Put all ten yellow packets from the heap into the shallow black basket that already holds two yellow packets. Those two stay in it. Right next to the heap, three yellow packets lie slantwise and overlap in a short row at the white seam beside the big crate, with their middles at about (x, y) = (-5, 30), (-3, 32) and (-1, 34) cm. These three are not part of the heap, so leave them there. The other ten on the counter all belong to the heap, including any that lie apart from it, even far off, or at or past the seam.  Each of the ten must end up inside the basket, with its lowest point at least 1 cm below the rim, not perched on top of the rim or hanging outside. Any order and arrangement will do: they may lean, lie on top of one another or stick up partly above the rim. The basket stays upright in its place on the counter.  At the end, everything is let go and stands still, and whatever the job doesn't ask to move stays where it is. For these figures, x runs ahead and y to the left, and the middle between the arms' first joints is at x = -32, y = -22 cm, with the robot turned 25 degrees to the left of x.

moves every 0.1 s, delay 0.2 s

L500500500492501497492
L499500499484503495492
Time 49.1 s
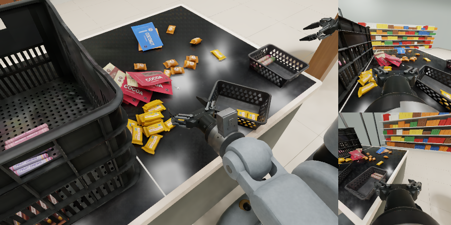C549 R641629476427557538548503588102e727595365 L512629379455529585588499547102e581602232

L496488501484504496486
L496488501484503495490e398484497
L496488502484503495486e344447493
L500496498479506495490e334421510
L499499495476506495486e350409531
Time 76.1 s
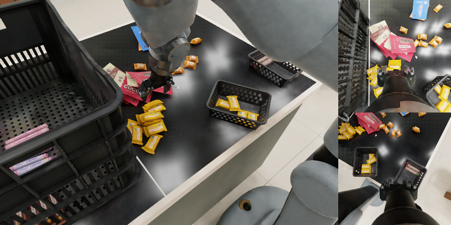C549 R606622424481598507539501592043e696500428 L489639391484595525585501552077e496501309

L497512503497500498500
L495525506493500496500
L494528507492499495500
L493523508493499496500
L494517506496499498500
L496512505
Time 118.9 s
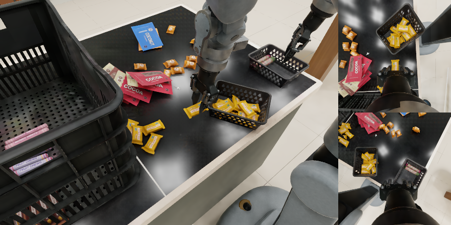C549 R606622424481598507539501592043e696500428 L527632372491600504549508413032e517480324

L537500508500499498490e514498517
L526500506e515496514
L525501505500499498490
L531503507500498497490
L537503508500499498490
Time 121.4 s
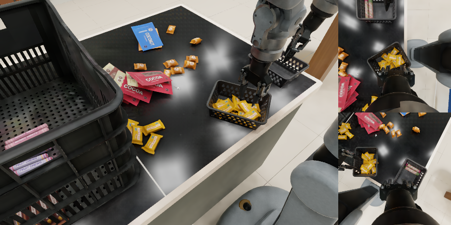C549 R606622424481598507539501592043e696500428 L564631380502600502560500420045e526483340

hold
hold
hold
L498500503e498500498
L490501508502501499500e494502496
L479502515503502499500e488504493
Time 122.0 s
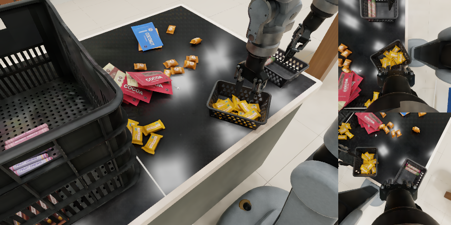C549 R606622424481598507539501592043e696500428 L561628380502600502560501420045e526479336

L467503518504502500500e484507491
L457504519504502500500e481508488
L447506514503502501500e478510486
L437508509502503502500e477512485
L432510500500504503500e477513484
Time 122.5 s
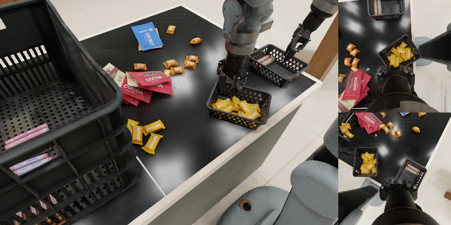C549 R606622424481598507539501592043e696500428 L546629386502600507555505417045e520482332

L427512491498504504500e477514483
L427514481496504505500e478515483
L429514474495503505500e481514483
L437513470494503504500e484512485
L446510470494502504500e487511487
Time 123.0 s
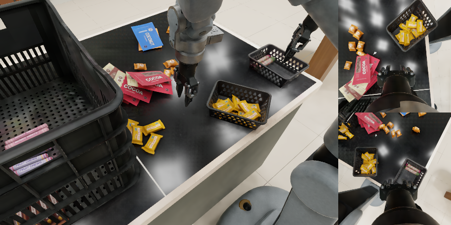C549 R606622424481598507539501592043e696500428 L510635381495600504546506412045e509488324

L460508475495501504500e490508490
L477505485497501502500e494505494
L492502495e498502498
L497500500
hold
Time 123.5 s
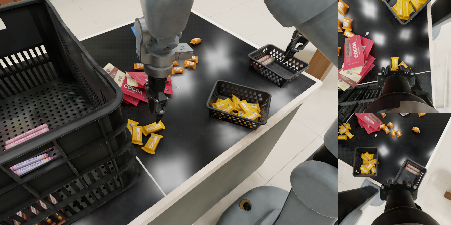C549 R606622424481598507539501592043e696500428 L490639369490599496542500409045e503493319

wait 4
L499513499500499500500
L498526499500498500500
L499528499500497500500
L498522501501497500500
L498515503
